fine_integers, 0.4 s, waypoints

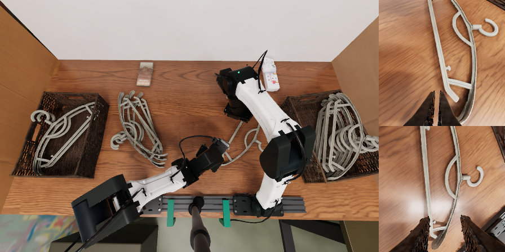R 337 -181 149, -9 -37 -92, -48 -79 37, 31. L 217 -89 87, 49 -58 -65, -69 -72 12, 7. Camera 61 31 791, 36 1 -93, 1 -100 -1
33711,-18130,14938,26562,-7152,72,3123,21699,-8903,8660,23750,-8803,10188,715

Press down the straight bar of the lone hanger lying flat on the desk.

33805,-18362,13496,26145,-7382,78,3194,23077,-10450,8549,23717,-8391,10600,720
